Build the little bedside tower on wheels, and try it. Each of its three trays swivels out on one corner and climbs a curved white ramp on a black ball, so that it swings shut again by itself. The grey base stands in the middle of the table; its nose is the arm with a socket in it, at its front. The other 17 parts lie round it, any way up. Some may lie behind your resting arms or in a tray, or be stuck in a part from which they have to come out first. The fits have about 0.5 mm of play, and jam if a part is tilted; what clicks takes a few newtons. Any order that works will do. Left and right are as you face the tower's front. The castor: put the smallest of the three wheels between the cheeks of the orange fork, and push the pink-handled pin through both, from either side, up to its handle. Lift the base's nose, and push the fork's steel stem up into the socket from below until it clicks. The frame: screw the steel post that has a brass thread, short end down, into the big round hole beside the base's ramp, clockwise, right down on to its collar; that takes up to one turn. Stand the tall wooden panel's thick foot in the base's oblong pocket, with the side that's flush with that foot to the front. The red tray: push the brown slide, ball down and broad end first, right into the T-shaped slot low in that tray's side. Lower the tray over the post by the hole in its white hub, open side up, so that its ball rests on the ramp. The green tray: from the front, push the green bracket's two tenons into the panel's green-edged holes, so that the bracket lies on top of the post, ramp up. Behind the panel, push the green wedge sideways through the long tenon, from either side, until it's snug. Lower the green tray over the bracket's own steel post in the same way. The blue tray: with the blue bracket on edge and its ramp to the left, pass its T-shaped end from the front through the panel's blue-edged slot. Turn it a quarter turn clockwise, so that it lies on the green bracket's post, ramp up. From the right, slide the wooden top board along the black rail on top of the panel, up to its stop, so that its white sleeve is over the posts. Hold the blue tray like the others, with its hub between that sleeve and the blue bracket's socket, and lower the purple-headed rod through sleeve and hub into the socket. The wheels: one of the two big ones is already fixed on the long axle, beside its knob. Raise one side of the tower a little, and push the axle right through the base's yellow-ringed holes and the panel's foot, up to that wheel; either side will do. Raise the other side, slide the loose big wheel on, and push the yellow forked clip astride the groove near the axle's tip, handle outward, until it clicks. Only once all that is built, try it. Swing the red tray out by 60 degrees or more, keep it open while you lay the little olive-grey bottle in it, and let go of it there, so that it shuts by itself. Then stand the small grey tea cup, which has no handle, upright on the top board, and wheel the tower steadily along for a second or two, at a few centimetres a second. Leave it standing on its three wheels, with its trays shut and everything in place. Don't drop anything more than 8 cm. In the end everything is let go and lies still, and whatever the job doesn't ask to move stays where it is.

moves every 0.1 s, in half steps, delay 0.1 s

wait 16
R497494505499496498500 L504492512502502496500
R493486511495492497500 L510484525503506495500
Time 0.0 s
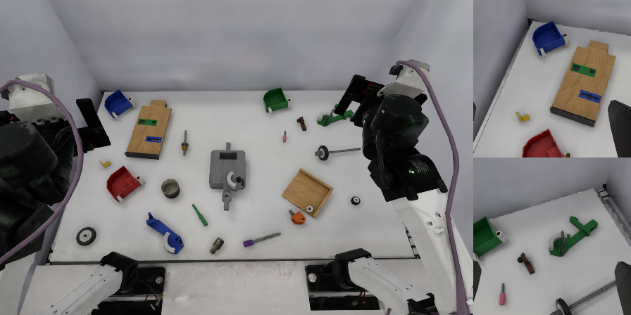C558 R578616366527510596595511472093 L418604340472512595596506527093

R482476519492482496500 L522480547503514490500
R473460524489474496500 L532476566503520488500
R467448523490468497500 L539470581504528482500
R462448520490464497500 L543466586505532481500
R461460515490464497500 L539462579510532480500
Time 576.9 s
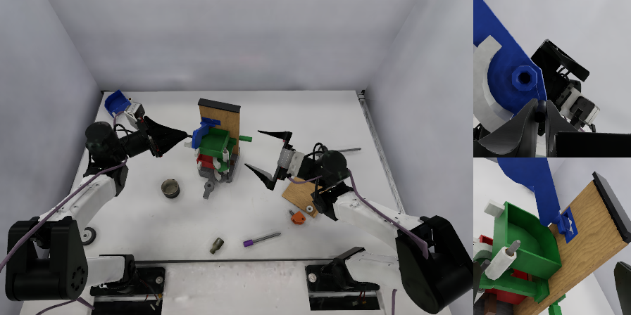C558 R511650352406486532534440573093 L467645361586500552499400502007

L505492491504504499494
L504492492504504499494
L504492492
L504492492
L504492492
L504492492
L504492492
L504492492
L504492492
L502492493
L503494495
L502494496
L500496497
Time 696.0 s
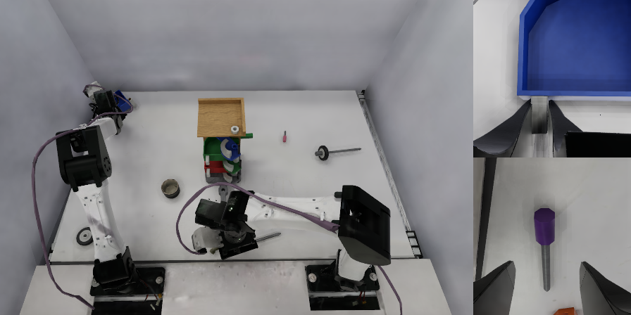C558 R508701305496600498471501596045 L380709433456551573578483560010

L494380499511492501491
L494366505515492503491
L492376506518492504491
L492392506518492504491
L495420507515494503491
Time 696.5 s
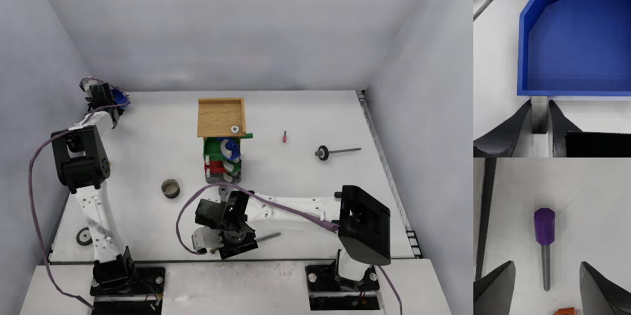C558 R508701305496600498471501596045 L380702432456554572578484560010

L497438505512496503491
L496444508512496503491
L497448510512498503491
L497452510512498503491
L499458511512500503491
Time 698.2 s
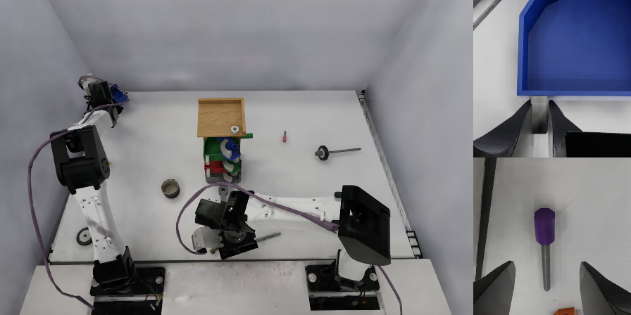C558 R508701305496600498471501596045 L380700432455552573578483560010

L501474502
L501474502
L501474502
L501474502
L501474502
L501476502
L501482502
L503494500
L502504499
L502510499
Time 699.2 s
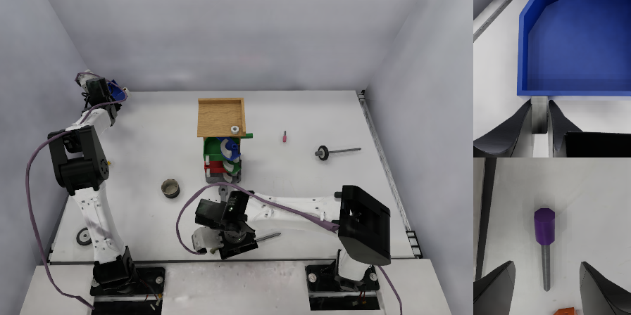C558 R508701305496600498471501596045 L380696433455550574578482560010

L502510499
L502510499
L502510499
L502510499
L502510499
L502510499
L502510499
R502518499 L502510499
R503534498500500503500 L502510499
R500532497 L502508499
R490532500501500507500 L502508499
R477528503502500509500 L502508499
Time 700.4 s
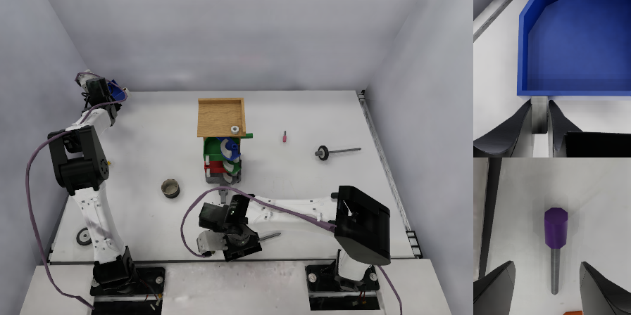C558 R511705304500600497471503596045 L380696433455550574578482560010

R477528503502500509500 L502508499
R480528503502500509500 L502508499
R480524500502500509500 L502508499
R478520502502500509500 L502508499
R478518502502500509500 L502508499
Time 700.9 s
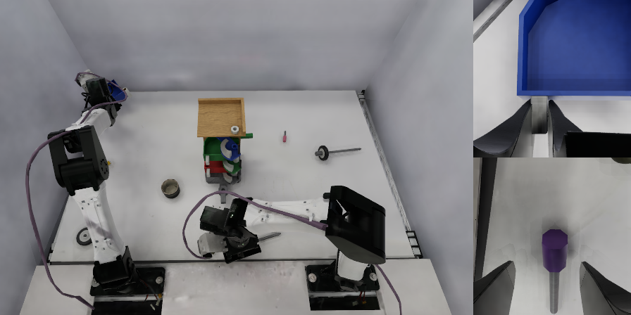C558 R511711304499600497471503596045 L380696433455550574578482560010

R478518502502500509500 L502508499
R483518501502500509500 L502508499
R481512502501500507500 L502508499
R481506502501500507500 L502508499
R481502502501500507500 L500506500
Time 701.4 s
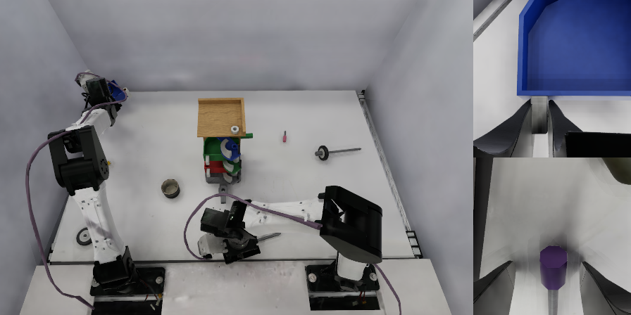C558 R511713304498600497471502596045 L380696433455550574578482560010

R481502502502500506500 L500506500
R481502502502500506500 L500504500
R481502502502500506500 L500504500
R481502502501500507500 L500504500
R481502502501500507500 L500504500
R481502502501500507500 L500504500
R481502502501500507500 L500504500
R480502503501500507500 L500504500
R481502502502500506500 L500504500
R482502504502500506500 L500504500
R481502505502500506500 L500504500
R481502505501500507500 L500504500
R480502503501500507500 L500504500
R480502503501502507500 L500504500
R454496506498502514500 L500504500
R427490507499502521500 L500504500
R421490506499502521500 L500504500
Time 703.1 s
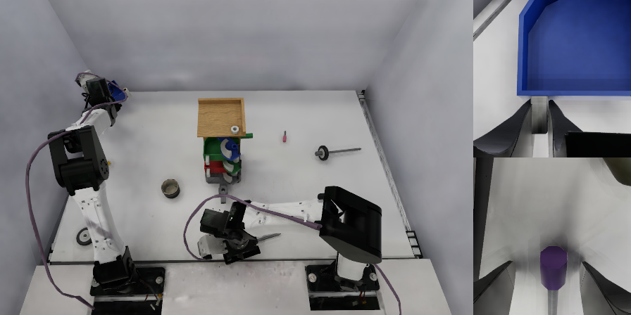C558 R510713304499600498470502596045 L380696433455550574578482560010

R423492505499500521500
R442492500496500518500
R455492498497500515500
R483500498498500507479
R505506496500500500479
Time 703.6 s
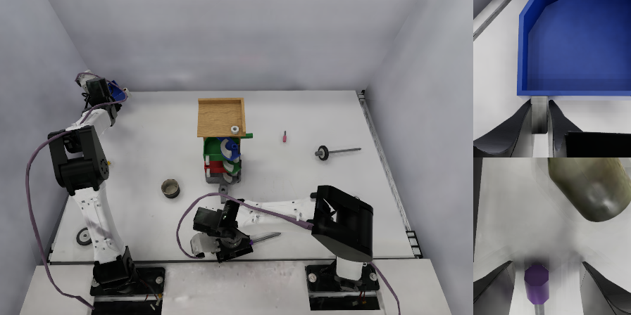C558 R505713305496600499470500596043 L380696433455550574578482560010

R506506495499500498461
R508506494497500500475
R508506491496502498485
R508506491496502498486
R508506491496502498486
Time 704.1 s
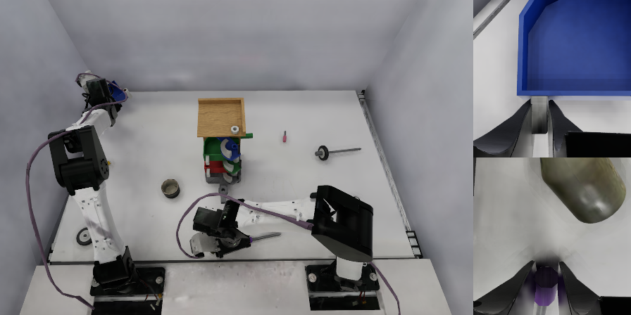C558 R505713306495600500470499595016 L380697433455550574578482560010

R494474489495502507490
R481444489493502513490
R486428496494502512490
R490412503496502514490
R491402507498502514490
R497402505500502513490
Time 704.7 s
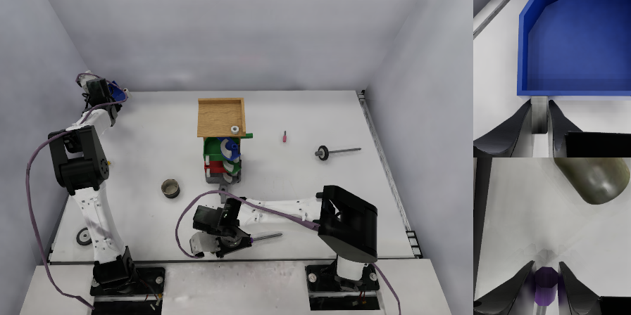C558 R505709305495600498470501595016 L380697433455550574578482560010

R498422504500502510490
R498444504499500508490
R500464503499500506490
R500474503501500504490
R500478503501500504490
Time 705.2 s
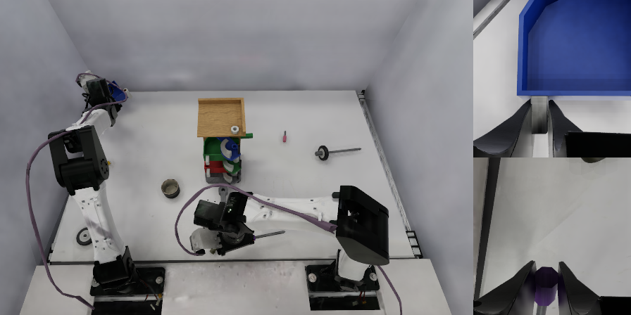C558 R506702304494600497470501595016 L380697433455550574578482560010

R502482503502500503490
R507486502503500500490
R510490500
R511492501502500499490
R508490501
R502486503
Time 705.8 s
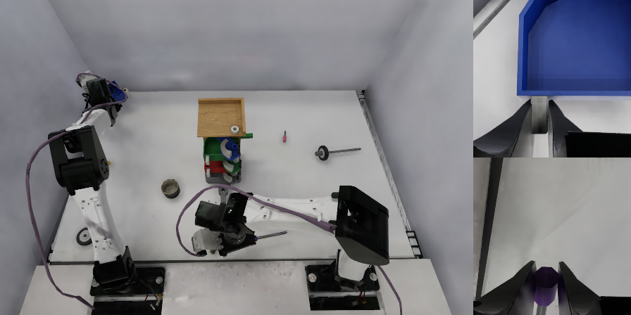C558 R508703304496600497470502595016 L380697433455550574578482560010

R501484504
R501484504
R501484504
R501484504
R501484504
R501486504
R498486504
R497486502
R495488504
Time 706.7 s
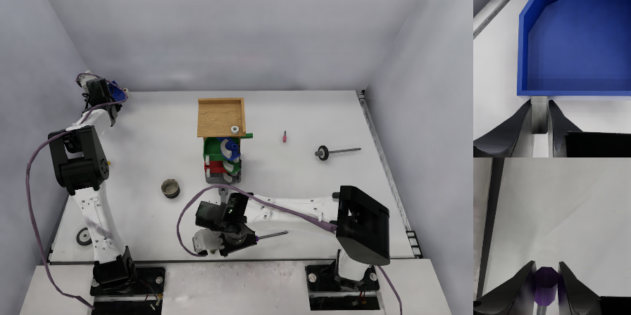C558 R508703304497600496470502595016 L380697433455550574578482560010

R495488504
R495490504
R495490504
R495490504
R495490504
R495490504
R495490504
R496492501
R496496501
hold
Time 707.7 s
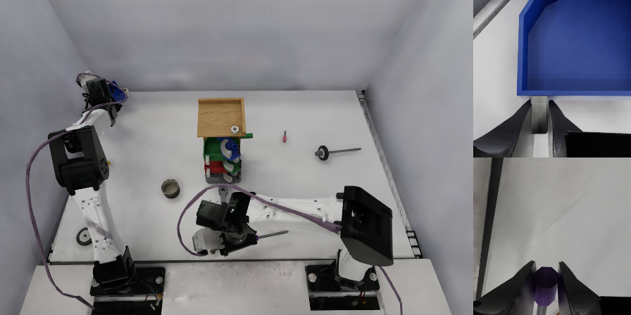C558 R508701304496600497470501595016 L380697433455550574578482560010

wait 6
R497498502
R496498501
R493494508501504504490 L508494491
R491488512501508507490 L517488479500502500491
R485478522501514514490 L533478458500504503491
R479468532500520523490 L544460440500506503491
R480470529499520521490 L541432452507508505491
R475466530499522524490 L543402461513508507491
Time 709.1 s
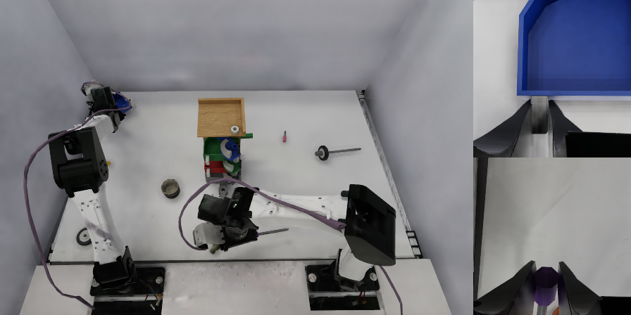C558 R508699307492600499475499597016 L384703425457556571579486559010

R468464530498524527490 L541400458515508509491
R466462534498526530490 L547416440509508508491
R468466528498522527490 L538438452506506508491
R468462530498522530490 L538442452505506506491
R466460532498522532490 L536444446505506506491
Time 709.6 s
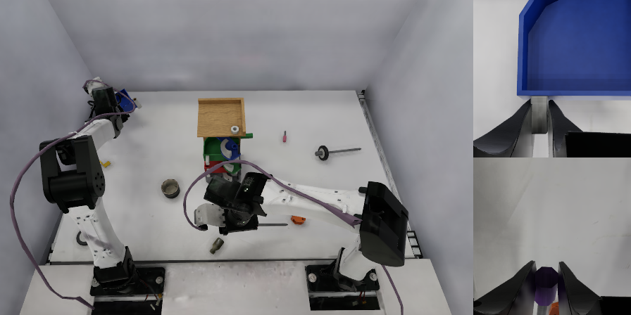C558 R507693313482598502487496599016 L393691417461552575583486554010

R465454540499526534490 L543446428503506508491
R466460532499520531490 L534446443503504508491
R465454533500520533490 L536442446503504508491
R466452534500520533490 L535448442502504509491
R469444545501524537490 L542460421496504508491
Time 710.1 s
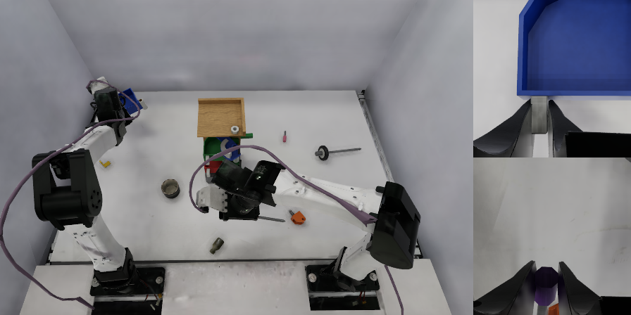C558 R506687319471596505499495600016 L402682408464549579587486548010

R469452538500520533490 L532470431495502507491
R467448536502518534490 L531466432495502507491
R466444534500516536490 L530470428495502507491
R467438542503518539490 L539476413491504507491
R467444536502516534490 L531480427491502507491
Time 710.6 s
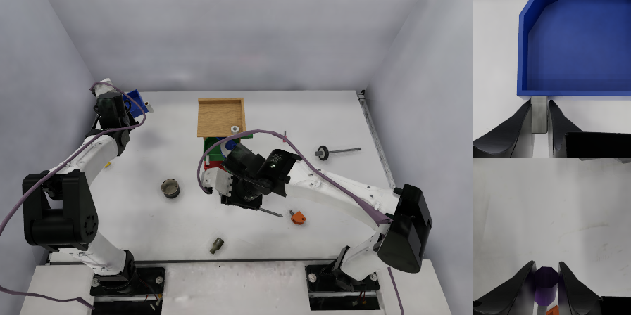C558 R505680326460591510512494599016 L410675398467548581589488543010

R462438535503514539490 L531476430492502506491
R456432535501512540490 L530480425491502507491
R455424540500512546490 L537486412489502509491
R457432536501510540490 L527490425491500507491
R454426532502506542490 L527484428491500507491
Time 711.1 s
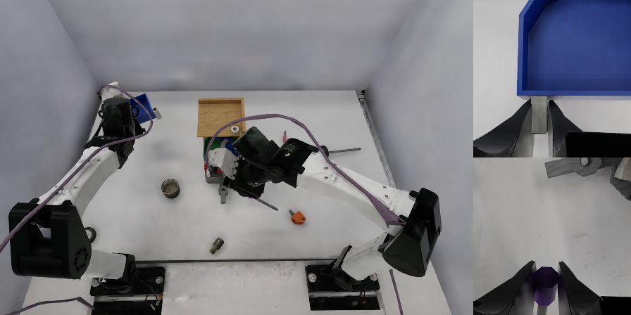C558 R504672332449584515522496598016 L420668388471547583592490537010

R450422530502504544490 L525488425491500507491
R448412534501502550490 L531490414486500508491
R452422530502502544490 L523494426489500506491
R454412529505500545490 L523492426489498506491
R454404526506498546490 L522494424489496506491
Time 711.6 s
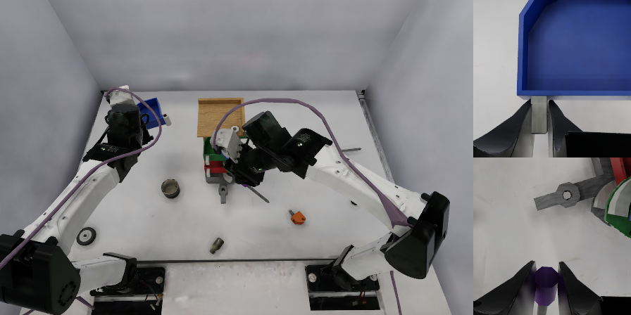C558 R500662336436575517526501596016 L429661377476547585595493531010

R455392530506496549490 L529490414488496507491
R463406527506496543490 L521492430489496506491
R464400526508494545490 L515484429492494506491
R468396520508492545490 L514480430492494506491
R470382524508492549490 L525466422493496508491
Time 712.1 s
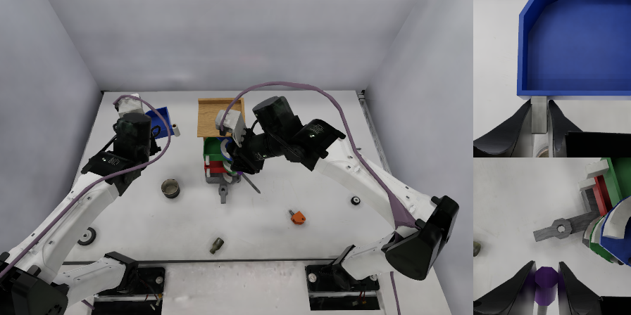C558 R497651340424563518527505596016 L437659366479550584596496526010

R472394522509492544490 L516464436497496505491
R477388516512490544490 L507472451499492506491
R481384512513488543490 L503486462498488507491
R486372514516488546490 L510492464496488508491
R486388511515490542490 L509490473497490505491
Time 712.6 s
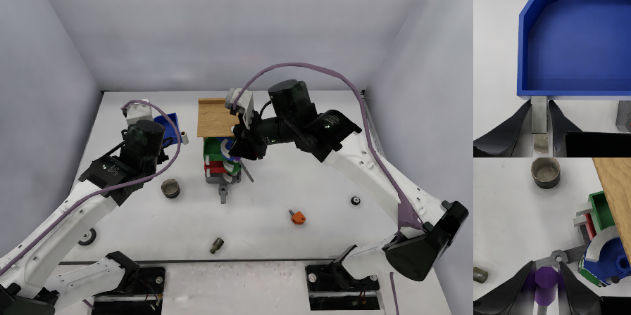C558 R496637344414548519525507597016 L446654357482550585598498522010

R489386511518486542490 L505494483497486505491
R490384510518482542490 L504500489498486507491
R494376518521480542490 L509502493498486507491
R491372530522476544490 L504502492498488507491
R486380537521472542490 L489498493499488506491
